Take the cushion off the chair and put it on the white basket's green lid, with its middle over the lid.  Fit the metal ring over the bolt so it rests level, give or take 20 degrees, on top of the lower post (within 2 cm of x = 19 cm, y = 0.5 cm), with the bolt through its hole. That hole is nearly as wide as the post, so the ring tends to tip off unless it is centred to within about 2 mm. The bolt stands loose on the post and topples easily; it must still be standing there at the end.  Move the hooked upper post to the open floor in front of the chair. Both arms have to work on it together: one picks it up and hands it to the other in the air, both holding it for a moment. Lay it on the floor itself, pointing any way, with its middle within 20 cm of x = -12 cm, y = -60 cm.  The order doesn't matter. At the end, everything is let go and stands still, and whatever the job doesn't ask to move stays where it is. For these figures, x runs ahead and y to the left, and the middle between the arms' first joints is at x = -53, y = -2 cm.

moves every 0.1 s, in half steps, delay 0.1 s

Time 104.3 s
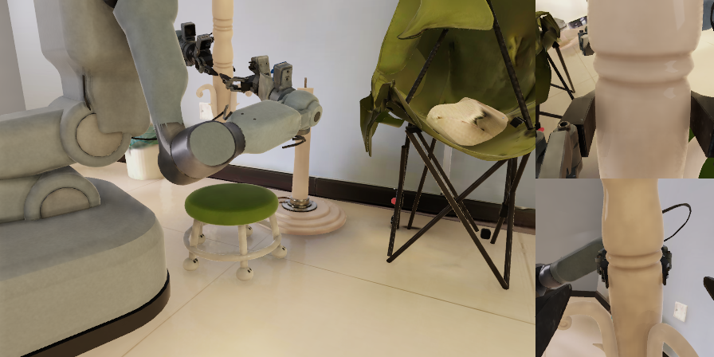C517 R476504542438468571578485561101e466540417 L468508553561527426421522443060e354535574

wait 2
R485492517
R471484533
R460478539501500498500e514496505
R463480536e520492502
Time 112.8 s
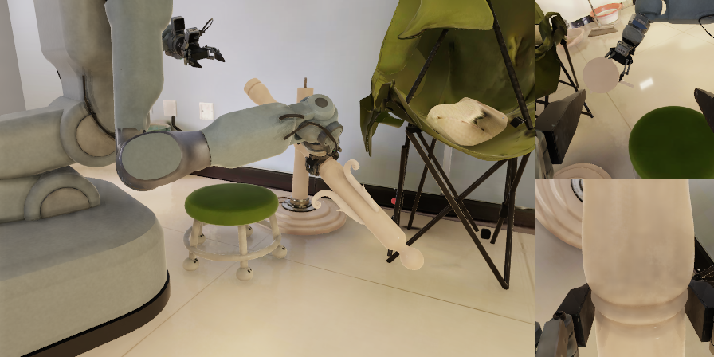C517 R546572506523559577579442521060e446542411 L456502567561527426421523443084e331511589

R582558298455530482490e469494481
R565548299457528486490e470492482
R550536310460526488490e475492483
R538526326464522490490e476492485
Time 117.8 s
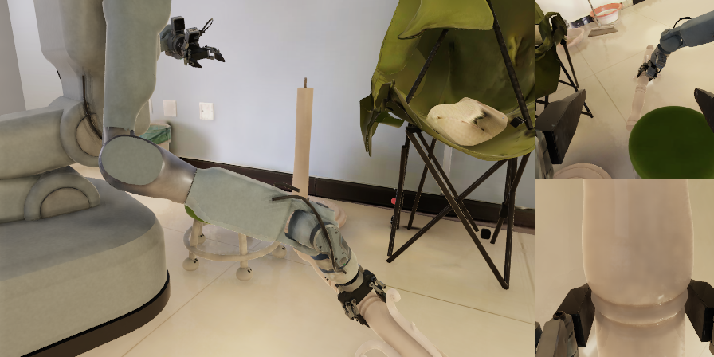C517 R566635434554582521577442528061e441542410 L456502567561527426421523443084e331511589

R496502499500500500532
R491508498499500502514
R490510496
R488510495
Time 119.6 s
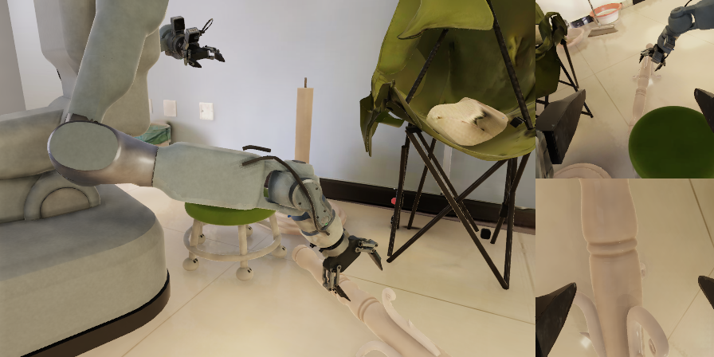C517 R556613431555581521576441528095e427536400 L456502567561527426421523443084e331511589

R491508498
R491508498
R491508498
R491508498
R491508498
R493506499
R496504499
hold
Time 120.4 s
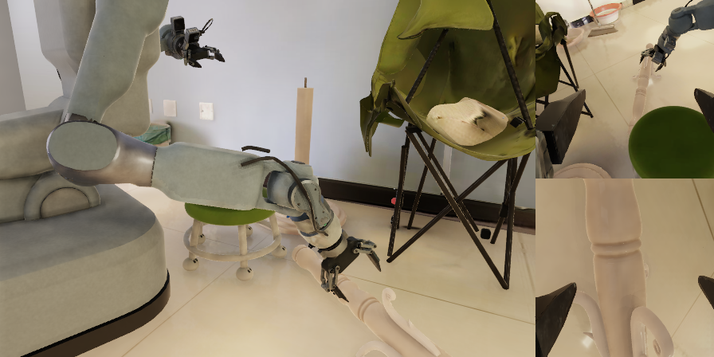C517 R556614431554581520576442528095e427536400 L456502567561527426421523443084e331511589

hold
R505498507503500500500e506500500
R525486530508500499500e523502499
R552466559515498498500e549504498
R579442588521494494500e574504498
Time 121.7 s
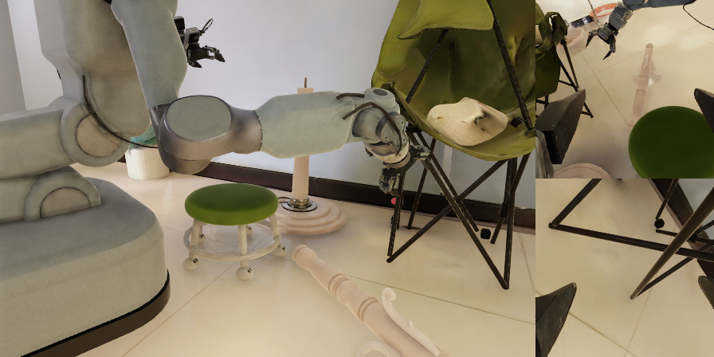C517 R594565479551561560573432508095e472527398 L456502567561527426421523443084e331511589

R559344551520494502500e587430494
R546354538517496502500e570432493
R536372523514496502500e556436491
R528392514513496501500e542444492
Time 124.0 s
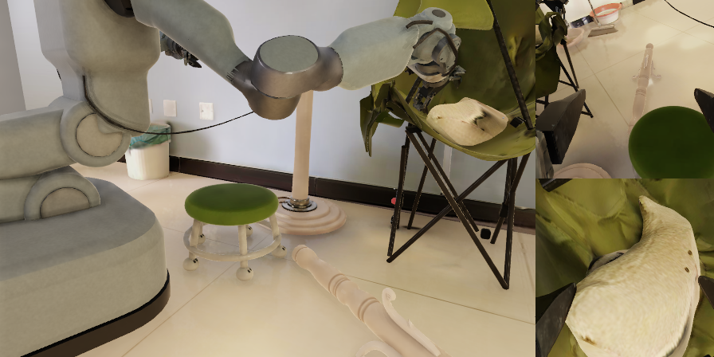C517 R617522509545549575575434498095e505507412 L456502567561527426421523443084e331511589

R521510458
R521510455
R521512458
R523510459
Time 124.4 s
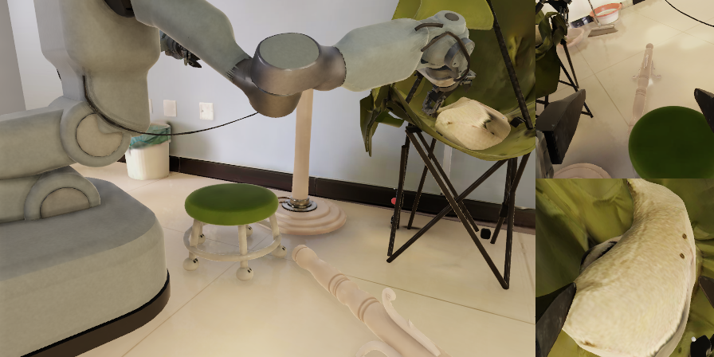C517 R621524502545549575575433498095e505506411 L456502567561527426421523443084e331511589

R519508458
R513504455
R494502449
R477504448498502499500
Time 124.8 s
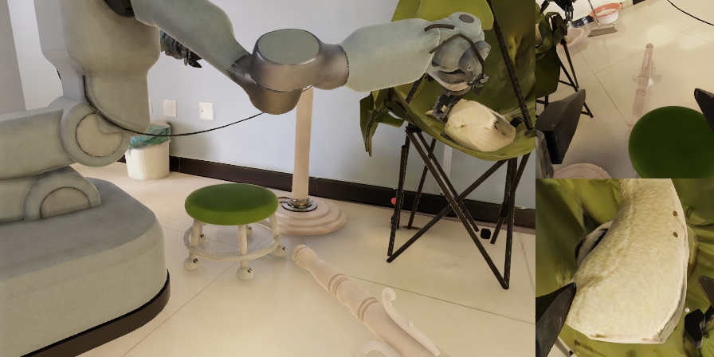C517 R624525493545548575575434498095e504505408 L456502567561527426421523443084e331511589

R480500469
R478496483506502490500
R475492483513506485500
R470502479512506486500
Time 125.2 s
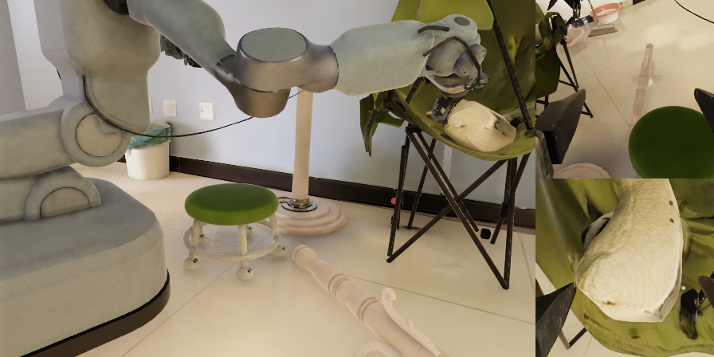C517 R620525486549544575572430494095e498505401 L456502567561527426421523443084e331511589

R478498491508502491500
R483498495507502492500
R486494495508502491500
R484498494508502491500
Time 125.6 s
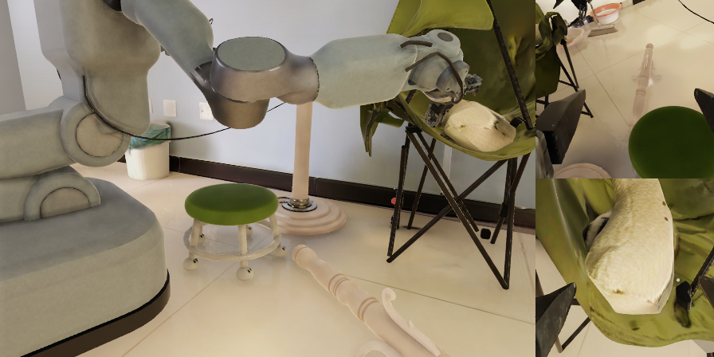C517 R616525483555536576566426487095e491509395 L456502567561527426421523443084e331511589

R485498492507504492500
R484498494507504492500
R486498495507502492500
R488498495505502494500
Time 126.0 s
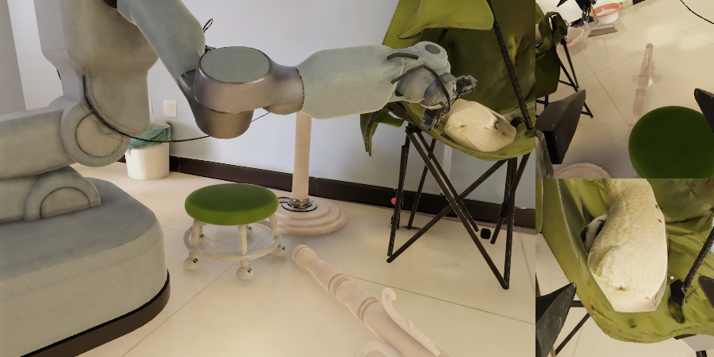C517 R613524481558529576562424482095e485512392 L456502567561527426421523443084e331511589

R494498498
R497498503
hold
hold
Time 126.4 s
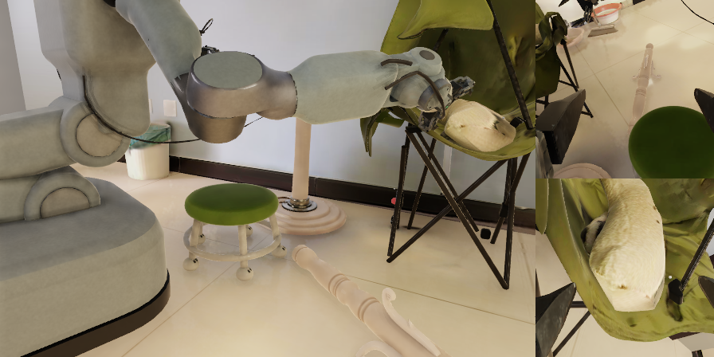C517 R612524481560527576560423480095e483513392 L456502567561527426421523443084e331511589

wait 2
R505500504
R509504505500498497500
R513510503
R510510498
R508508499498500499500
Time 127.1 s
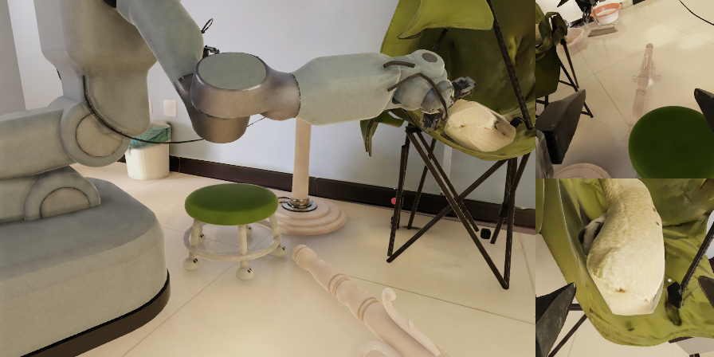C517 R614525482559526576559422481095e485514393 L456502567561527426421523443084e331511589

R511508502
R513510503498498499500
R514510502
R516510500498500499500
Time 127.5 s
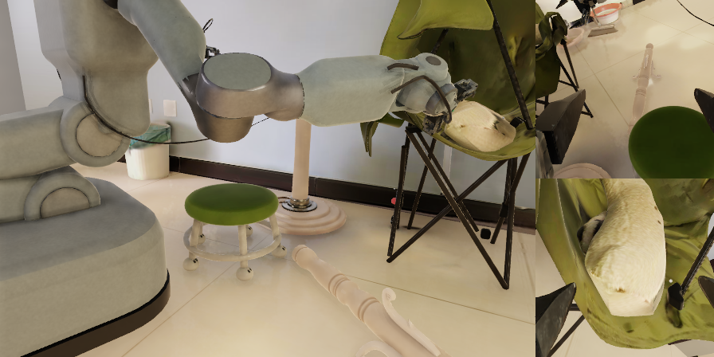C517 R616526483559526577558421482095e486514395 L456502567561527426421523443084e331511589

R511506499
R509506502
R510508504498500499500
R512510505
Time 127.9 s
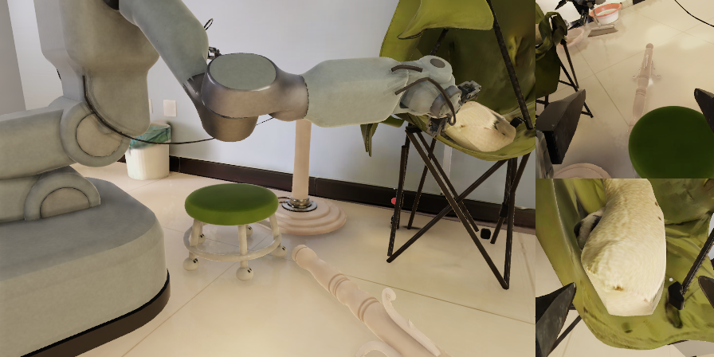C517 R618527483559526577558420482095e488514396 L456502567561527426421523443084e331511589

R513510503498500499500
R514508505
R509506502
R507504504
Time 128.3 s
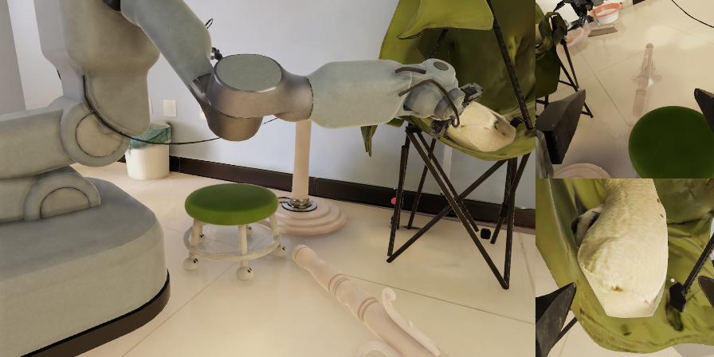C517 R620528484559526577557420483095e490514398 L456502567561527426421523443084e331511589

R509504508
R512502511
R511502509
R511502509
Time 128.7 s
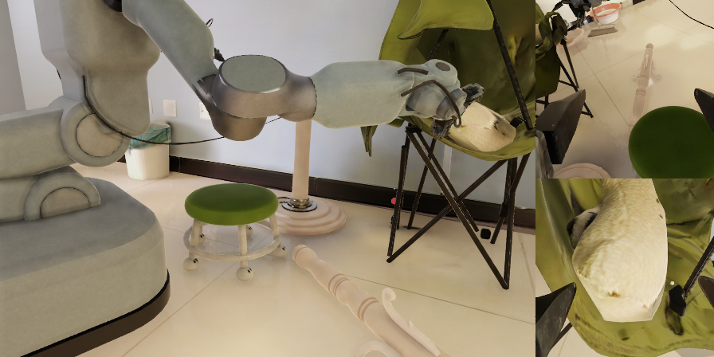C517 R622528486559526576557419483095e491514400 L456502567561527426421523443084e331511589

R506504505
R506504505
R508502509
R509500511
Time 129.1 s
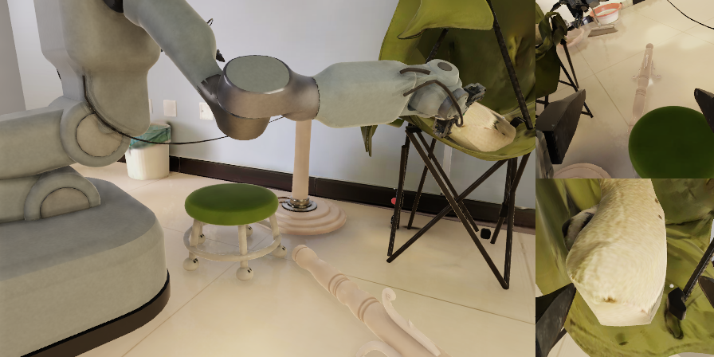C517 R623528488559526576557419483095e493514402 L456502567561527426421523443084e331511589

R509500511
R511502509
R508502507
R508500507
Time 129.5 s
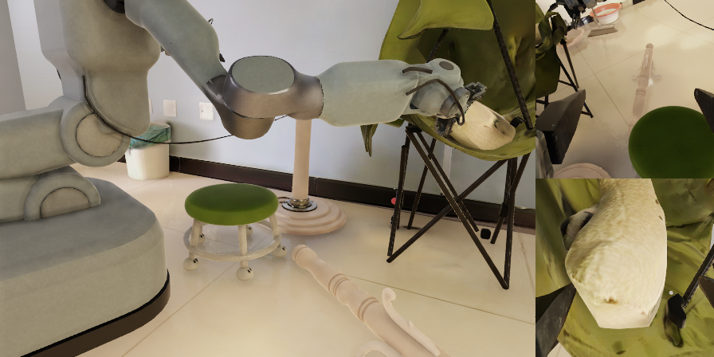C517 R625528490559526577557419483095e495514404 L456502567561527426421523443084e331511589

R509500508
R511500509
R511500509
R509498511
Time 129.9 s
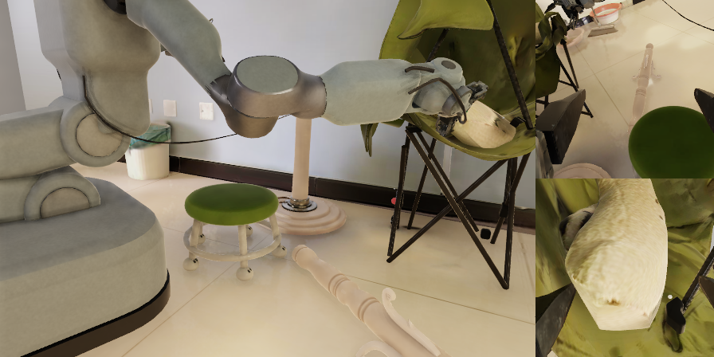C517 R627528492559526577557419483096e496514406 L456502567561527426421523443084e331511589

R506500508
R508500507
R509500508
R511500512
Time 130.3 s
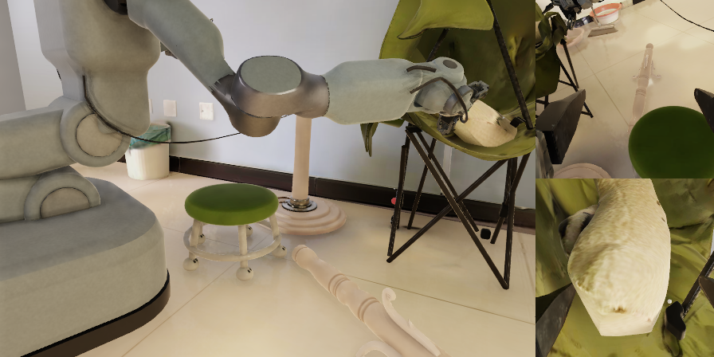C517 R628528494559526576557419483096e498514408 L456502567561527426421523443084e331511589

R511500512
R509500511
R508500507
R508500507500500503500
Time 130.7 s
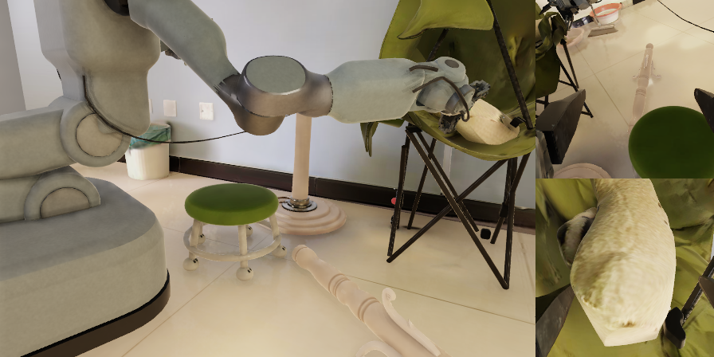C517 R630527496559526576557420483096e499514411 L456502567561527426421523443084e331511589

R509502508
R511500509
R512502511
R511500512
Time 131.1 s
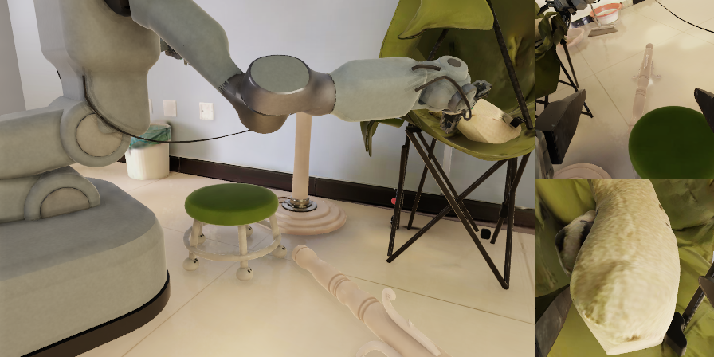C517 R632527498559526576558420483096e501514413 L456502567561527426421523443084e331511589

R508500507
R506500505502500501500
R509502508
R511500512
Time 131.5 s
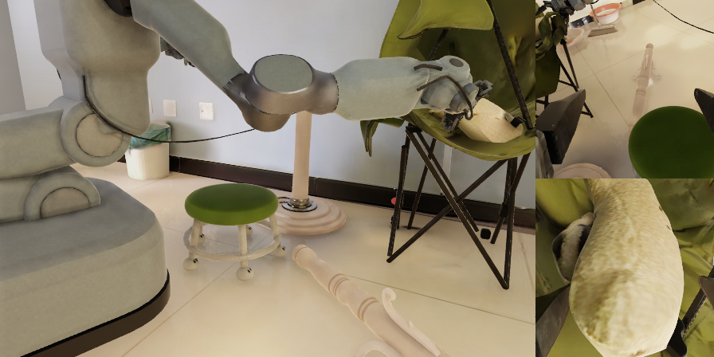C517 R633527499559526577558420483096e502513416 L456502567561527426421523443084e331511589

R511500512
R509500511
R506502505502500501500
R508502507
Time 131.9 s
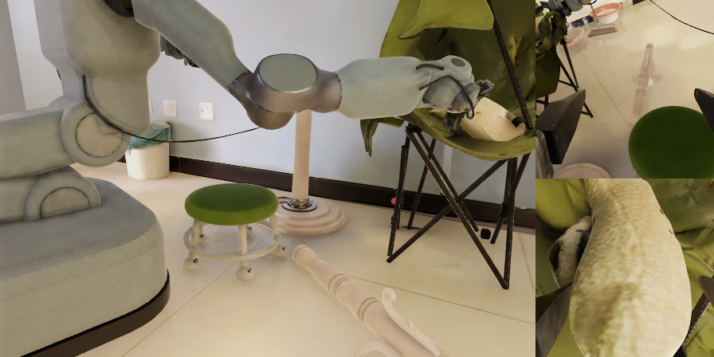C517 R635527502559526577558421483096e504513419 L456502567561527426421523443084e331511589

R509502508
R511500512
R509500511502500501500
R509500511
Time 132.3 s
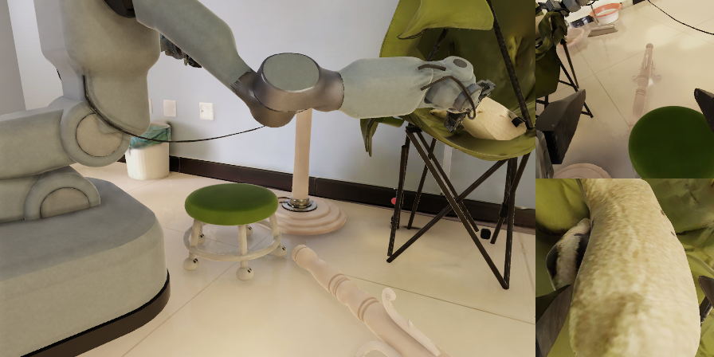C517 R637527504559526577559421482096e505512421 L456502567561527426421523443084e331511589

R508500507
R503500503502502501460
R500502500500500500460
R499502502500500500460
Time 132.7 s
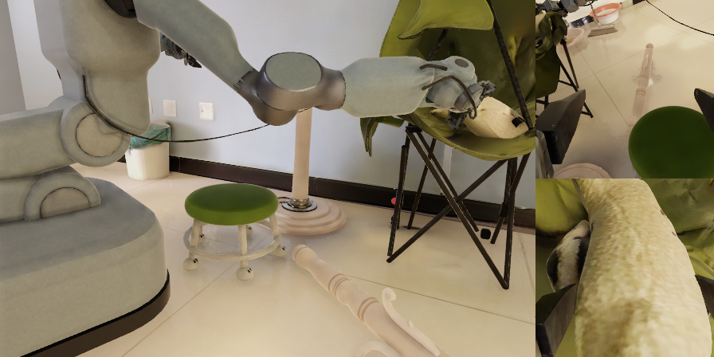C517 R638527504559526577559421481087e506512423 L456502567561527426421523443084e331511589

R500502503500500500460
R500502503500500500460
R500500503500500500460
R497500503
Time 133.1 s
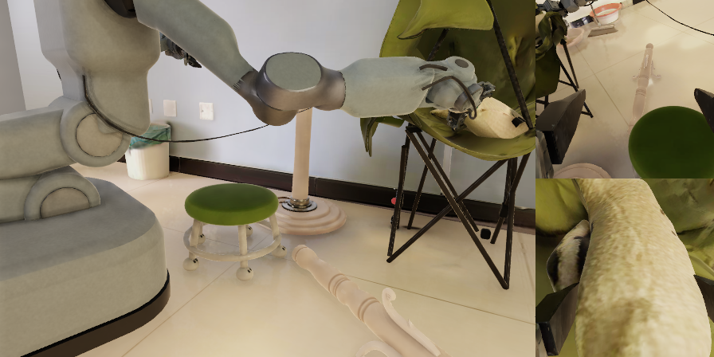C517 R638527504559526576559421481085e506512423 L456502567561527426421523443084e331511589

R497500503
R499500504
R500500503
R490480494502506501490
R482460484502512501490
R471438461498518499490
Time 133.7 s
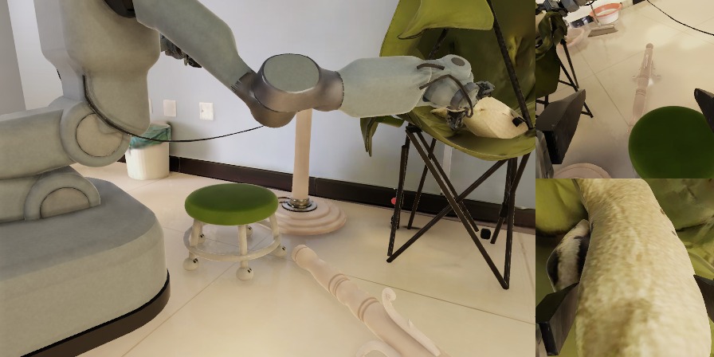C517 R637526503561527574559422479085e504513420 L456502567561527426421523443084e331511589

R467424444500522497490
R463420436501524496490
R463424436501522496490
R475450465501512496490
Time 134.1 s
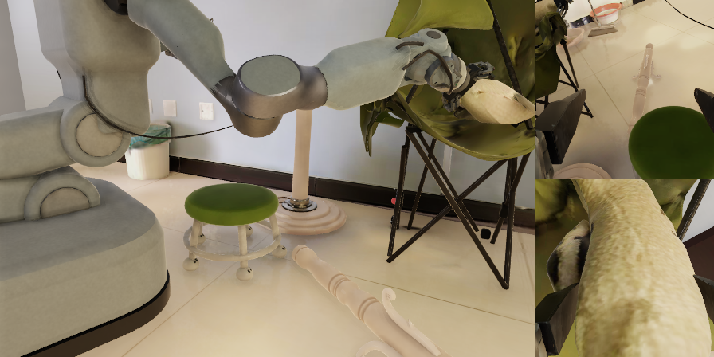C517 R631514491573528562555422470084e497514409 L456502567561527426421523443084e331511589

R490474494
R497496503
hold
hold
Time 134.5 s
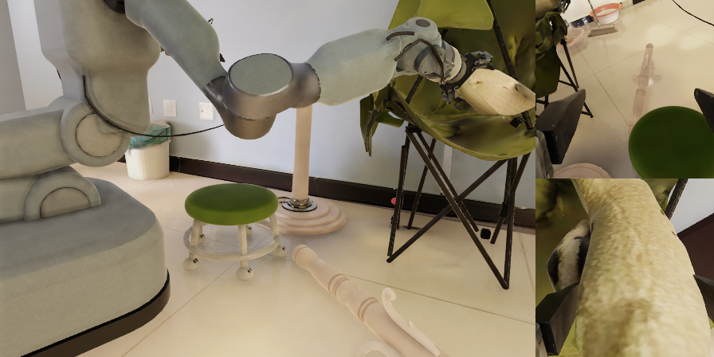C517 R629510488575526560553421468084e494515404 L456502567561527426421523443084e331511589

R483496474500504500490
R466494451500506500490
R456488440500506500490
R456484440501508498490
R456486440500508497490
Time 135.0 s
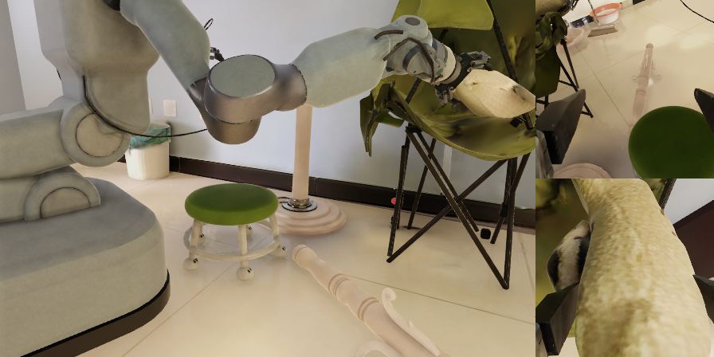C517 R623510479578527557552422465084e487515398 L456502567561527426421523443084e331511589

R468490461
R468490461501504498490
R461490450500506500490
R456492440500508500490
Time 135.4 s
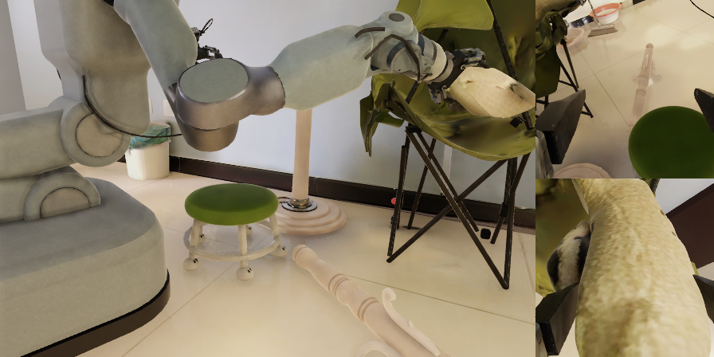C517 R616509469580526553550422463084e479517392 L456502567561527426421523443084e331511589

R469490459
R466492460500504500490
R459492450
R452494442500504497490
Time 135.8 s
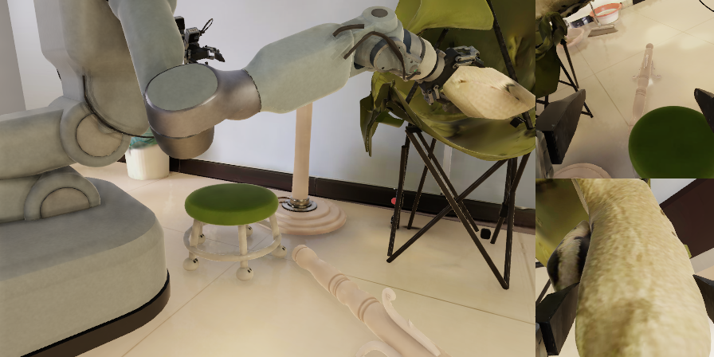C517 R608508460582527550549422461084e469519388 L456502567561527426421523443084e331511589

R466494460
R464496463
R456496456
R448502447500498500490
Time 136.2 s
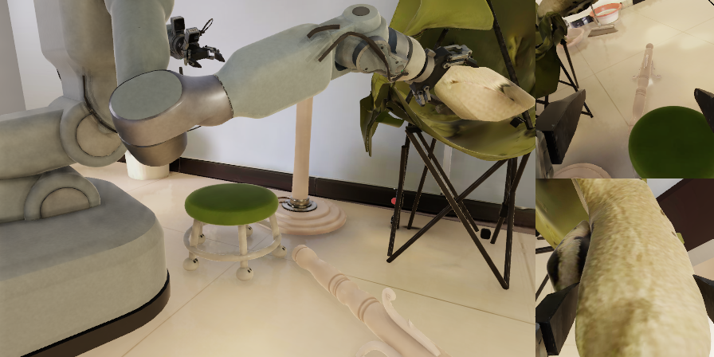C517 R600508450583526549548421461084e459521385 L456502567561527426421523443084e331511589

R462498464
R462500464500496500490
R451504462500492500490
R444510451500492500490
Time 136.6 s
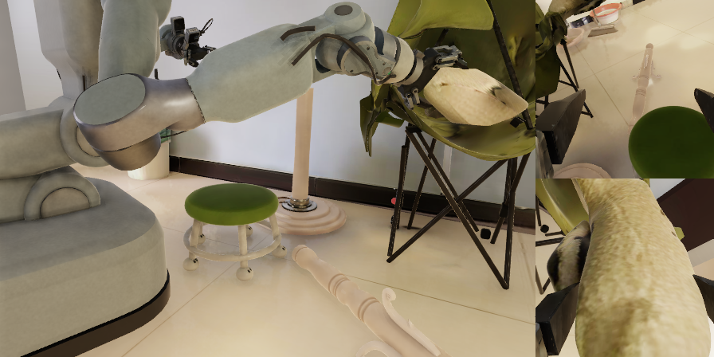C517 R591509442581526552549422462084e449522384 L456502567561527426421523443084e331511589

R462504464
R460508470500494500490
R445514475500490500490
R437520466500490500490
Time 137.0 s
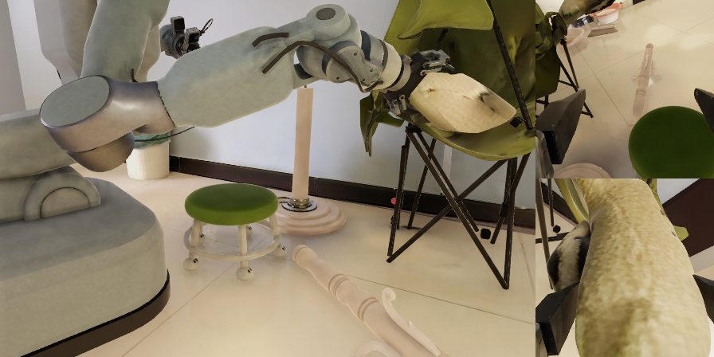C517 R582512435578526556551422465084e439523383 L456502567561527426421523443084e331511589

R459512477500492500490
R460518494500492500490
R447530509500490500490
R437542511500488500490
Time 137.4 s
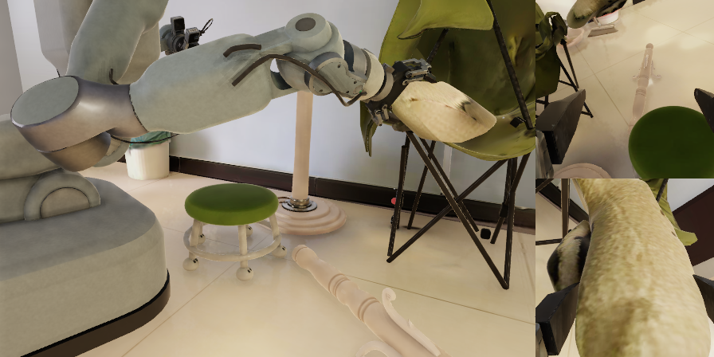C517 R572516432575526561553422468084e429523384 L456502567561527426421523443084e331511589

R458524511500492500490
R465526522500492500490
R460532537500490500490
R453544541500490500490
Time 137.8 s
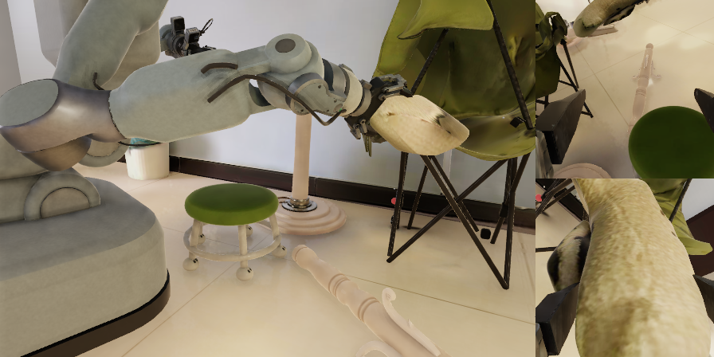C517 R563523436570526566555421472084e421524387 L456502567561527426421523443084e331511589

R466526529500492500490
R467526532500492500490
R460532539501490498490
R452542546502488501490
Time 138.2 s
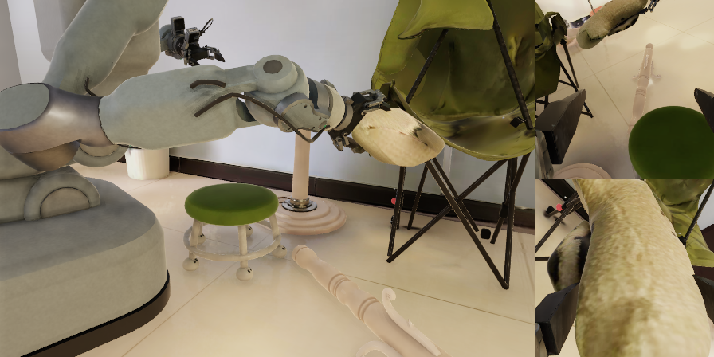C517 R555530442566526570557421476084e415525389 L456502567561527426421523443084e331511589

R468526530502492501490e479488497
R467524532500492500490e480482490
R457532540500488500490
R449540546502486501490
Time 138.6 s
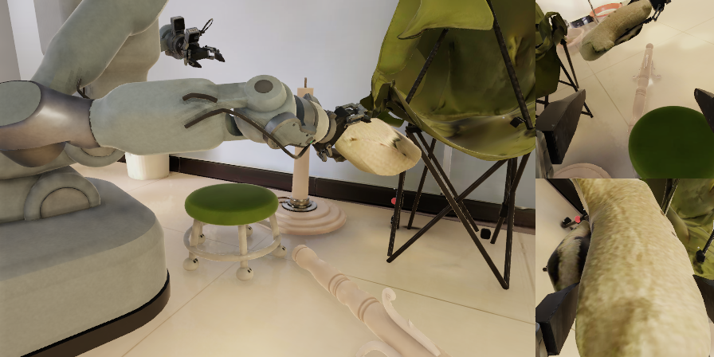C517 R548536449562526574558422479084e410523390 L456502567561527426421523443084e331511589

R466526529501492498490
R465524531501490498490e489474479
R457526540503486500490e492466469
R445540545500482503490
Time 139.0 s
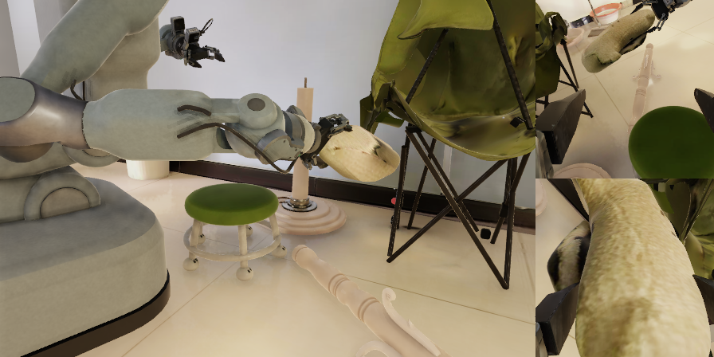C517 R540542457556525579559421483084e407521390 L456502567561527426421523443084e331511589

R464528529500488503490
R464522529502488501490e501476477
R454526537502484501490e506470468
R442536542500480503490
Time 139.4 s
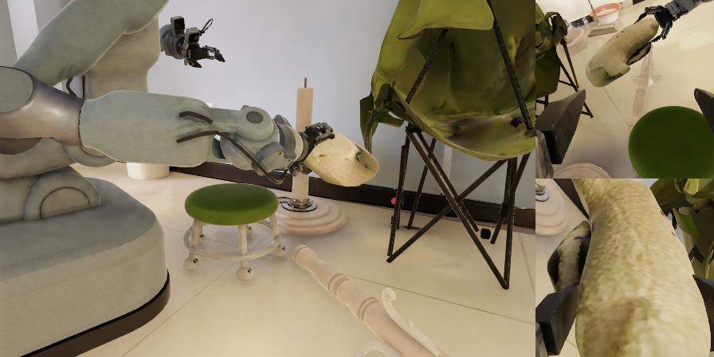C517 R531547464547525584561422489084e406517386 L456502567561527426421523443084e331511589

R461524529502486501490
R464518529503486500490e515480476
R454520537504480501490e525474469
R439530542502476504490
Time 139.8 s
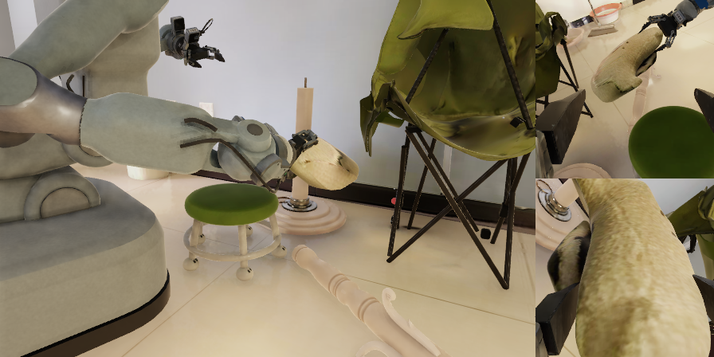C517 R522552471537524590562422495084e408514382 L456502567561527426421523443084e331511589

R459522528502484501490
R461516529503484500490e544460456
R451518537504478501490e586424424
R435530541502472504490
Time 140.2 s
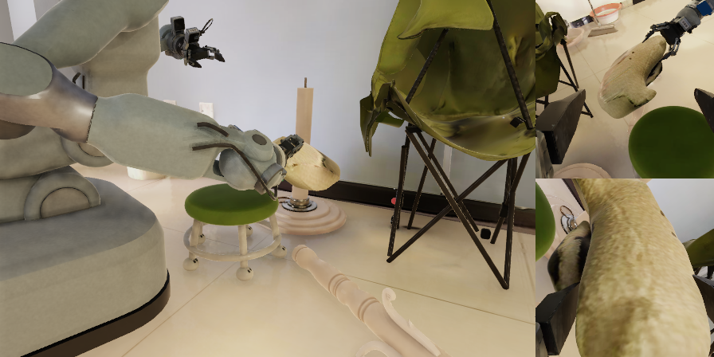C517 R514555478525521594562422502084e415509376 L456502567561527426421523443084e331511589

R451526526499482504490
R453522526500482503490
R448522535503478503490e592462477
R440526541503474503490
